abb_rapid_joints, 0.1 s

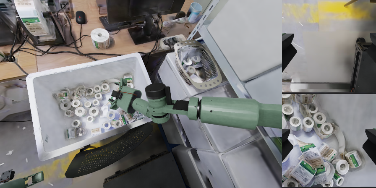R joints 25 107 -57 -57 104 24 41, 653 44 295, 63 27 -73, 71 -58 40, 75. L joints 44 70 -82 -110 -56 143 -55, 404 454 251, -3 0 -100, -1 -100 0, 75. Camera 424 89 880, 27 -28 -92, -35 -92 17
T_ROB_R: MoveAbsJ [25.1,106.6,-56.8,-57.4,104.3,23.6,41.0], vmax, fine, tool0;
T_ROB_R: g_MoveTo 75.4;
T_ROB_L: MoveAbsJ [43.8,70.1,-81.7,-110.0,-56.2,142.6,-54.8], vmax, fine, tool0;
T_ROB_L: g_MoveTo 75.4;

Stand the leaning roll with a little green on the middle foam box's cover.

T_ROB_R: MoveAbsJ [17.2,105.9,-46.4,-49.5,106.2,32.1,40.7], vmax, fine, tool0;
